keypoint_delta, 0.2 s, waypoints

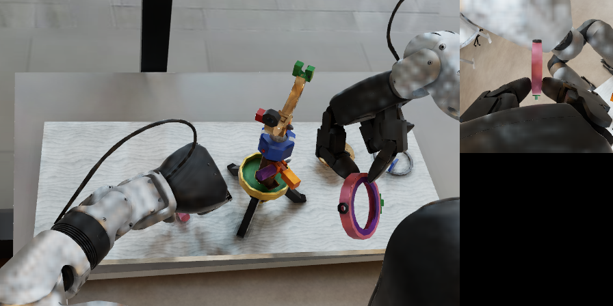R 232 534 404, 10 58 -81, -69 63 36, 11, tips -18 90 121, -16 109 113, -53 60 56. L 35 701 450, -10 95 28, 93 -1 37, 29, tips 3 64 128, 2 100 131, 42 40 58. Camera 780, 11 78 62, 99 -14 0

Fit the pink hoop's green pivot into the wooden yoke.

R501500500491507503506493495t500500500i500500500m500500500 L499508500504501499493499497t500501500i500499500
